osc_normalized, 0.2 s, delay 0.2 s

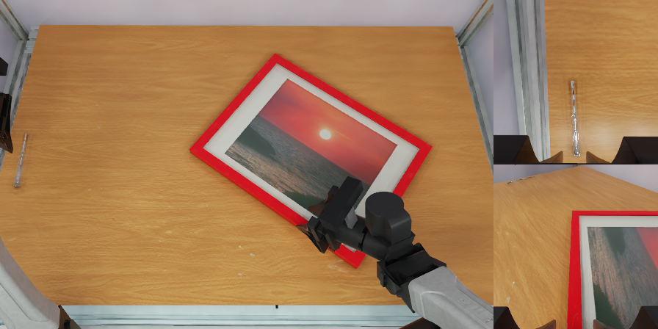R 242 -131 56, 52 72 -47, 81 -59 0, 43. L 383 500 83, 14 -2 -99, -1 -100 1, 27. Camera 18 5 843, 40 -1 -92, 0 -100 2

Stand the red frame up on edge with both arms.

[0.000, 0.000, -0.028, -0.005, 0.006, -0.003, -0.20, 0.000, 0.000, 0.000, 0.000, 0.000, 0.000, 0.25]
